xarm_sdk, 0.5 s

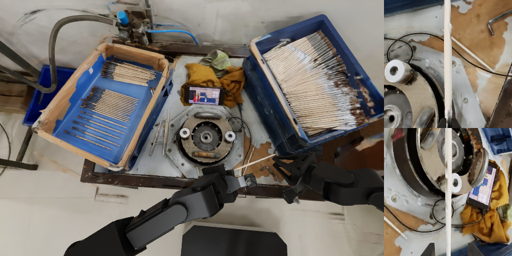R 575 37 224, 39 67 -63, 64 30 71, 22. L 536 169 207, 48 -47 -74, -86 -40 -30, 3. Base. Camera 457 281 886, 29 1 -96, 9 -100 1
right.set_servo_cartesian([575.2, 37.3, 224.0, 131.9, -18.2, 134.2])
right.set_gripper_position(186)
left.set_servo_cartesian([536.1, 168.6, 206.5, -157.9, -36.9, -78.8])
left.set_gripper_position(24)
base.move(0.0, 0.0, 0.0)

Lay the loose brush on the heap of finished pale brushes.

right.set_servo_cartesian([581.0, 45.4, 220.3, 131.4, -17.8, 134.4])
right.set_gripper_position(195)
left.set_servo_cartesian([536.9, 168.9, 207.9, -157.7, -37.0, -78.8])
left.set_gripper_position(0)
